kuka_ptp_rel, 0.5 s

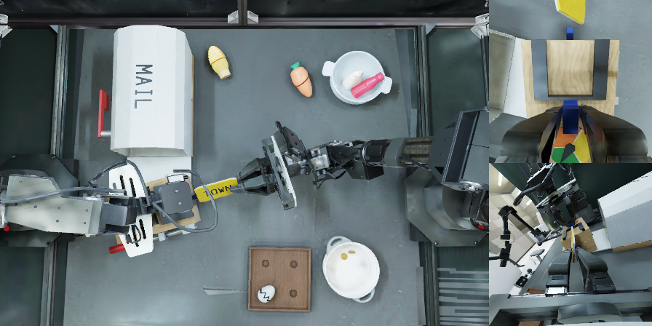R joints -19 25 44 -36 -73 39, 26 16 127, -28 96 0, 85 25 -46, 3. L joints -5 -13 35 3 59 -23, -16 178 136, 3 -14 -99, -96 -26 1, 16. Camera -8 0 851, 11 -1 -99, 0 -100 1

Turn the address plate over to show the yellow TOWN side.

R: PTP_REL {A1 -0.19, A2 1.08, A3 -0.21, A4 0.44, A5 -0.85, A6 54.25}
R: GRIP(0.0)
L: GRIP(0.0)
